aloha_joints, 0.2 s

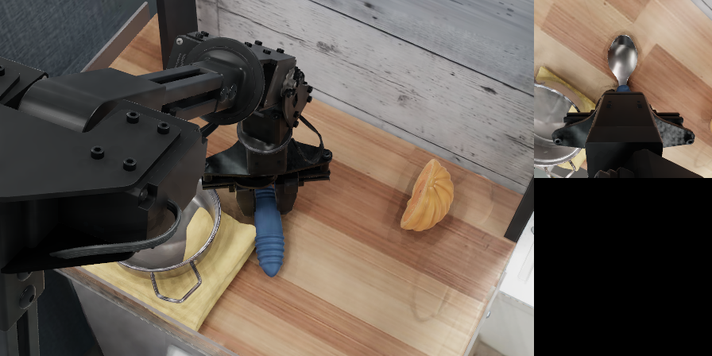R joints 8 21 22 3 45 -31, 314 46 19, 1 0 -100, 60 -80 0, 20. Camera 12 -137 609, 46 27 -85, 52 -86 0
[0.141, 0.365, 0.391, 0.053, 0.788, -0.539, 0.35]

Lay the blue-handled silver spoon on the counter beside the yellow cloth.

[0.138, 0.336, 0.385, 0.051, 0.820, -0.539, 0.00]
